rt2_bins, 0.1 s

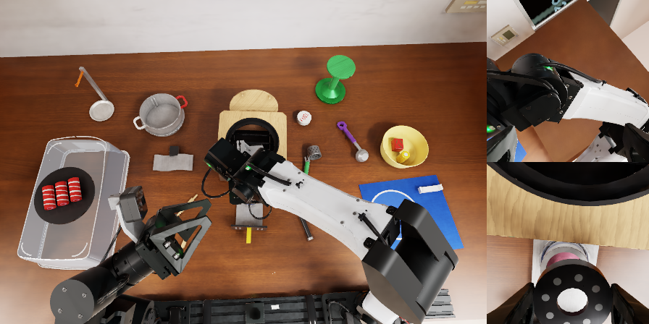R 273 -4 79, 21 -2 -98, 2 -100 3, 52. L 165 84 333, 49 -84 24, -55 -9 83, 70. Camera 67 26 796, 36 -1 -93, -4 -100 0

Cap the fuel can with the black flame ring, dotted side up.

0 130 130 125 128 128 128 226 128 128 128 128 128 128 68
